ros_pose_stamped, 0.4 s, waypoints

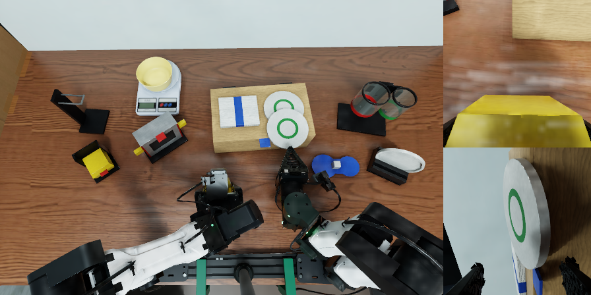R 293 -130 121, 99 -3 -15, -15 0 -99, 49. L 216 63 72, 74 5 -67, 8 -100 2, 72. Camera 64 34 799, 35 3 -94, 1 -100 -3
right_pose: {position: {x: 0.2926, y: -0.1301, z: 0.1213}, orientation: {x: -0.528, y: 0.543, z: -0.470, w: 0.453}}
right_gripper: {position: 0.0491}
left_pose: {position: {x: 0.2156, y: 0.0626, z: 0.0718}, orientation: {x: -0.913, y: -0.040, z: -0.405, w: 0.009}}
left_gripper: {position: 0.0715}

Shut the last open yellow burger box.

right_pose: {position: {x: 0.2930, y: -0.1297, z: 0.1218}, orientation: {x: -0.527, y: 0.544, z: -0.470, w: 0.454}}
right_gripper: {position: 0.0502}
left_pose: {position: {x: 0.2245, y: 0.0679, z: 0.0683}, orientation: {x: -0.801, y: -0.057, z: -0.595, w: 0.042}}
left_gripper: {position: 0.0680}
